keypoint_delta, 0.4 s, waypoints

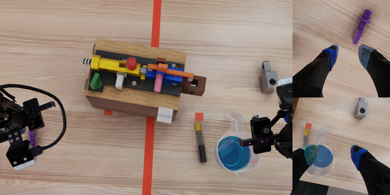R 232 638 120, -4 87 49, 99 -4 16, 49. L -251 750 125, 8 100 3, -94 9 -34, 31. Camera 819, 0 97 24, 100 0 0

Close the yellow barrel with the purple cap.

R500500500496500499505500501 L494504505478497489489505486
